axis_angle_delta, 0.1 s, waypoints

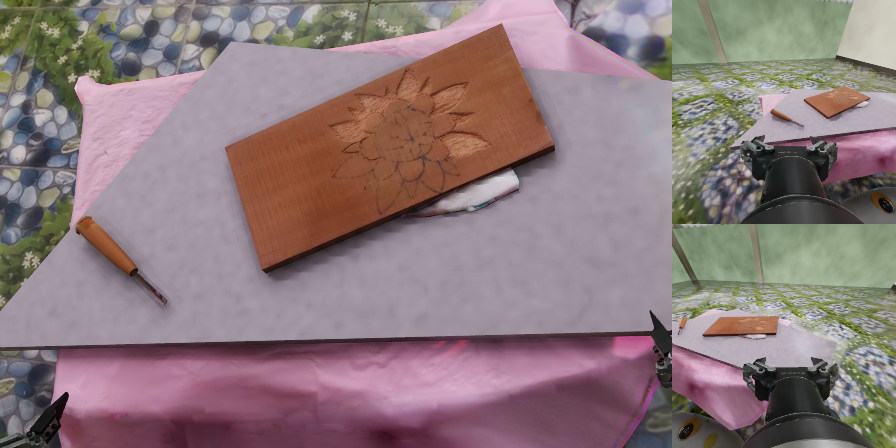R 303 -343 142, 80 19 -57, 23 -97 0, 104. L 301 334 138, 78 -21 -59, -26 -96 0, 104. Camera 115 -209 875, 38 24 -90, -6 -96 -28

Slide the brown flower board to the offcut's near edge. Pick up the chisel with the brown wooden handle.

right position: 0.9 0.7 -0.4
left position: 0.2 0.0 -0.5; rotation: -0.08 0.80 0.59 3.1
